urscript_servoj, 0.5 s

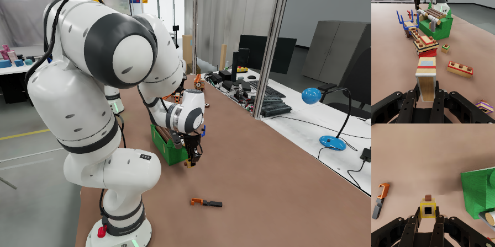R joints 63 -16 -36 -163 -18 148 -135, 310 -347 103, 0 0 -100, 3 100 0, 32. L joints -1 26 -1 -116 -47 107 139, 475 341 104, -37 -71 -60, -91 41 8, 32. Camera 53 -936 716, 30 79 -53, 93 -36 0
servoj([1.0914, -0.2826, -0.6349, -2.8365, -0.3062, 2.5888, -2.3631]) # right
rq_move(162) # right
servoj([-0.0151, 0.4623, -0.0218, -2.0314, -0.8128, 1.8618, 2.4339]) # left
rq_move(162) # left

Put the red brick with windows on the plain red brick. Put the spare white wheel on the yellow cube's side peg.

rq_move(254) # right
servoj([-0.1669, 0.1523, -0.0203, -2.3655, -0.7081, 2.1806, 1.9797]) # left
rq_move(255) # left
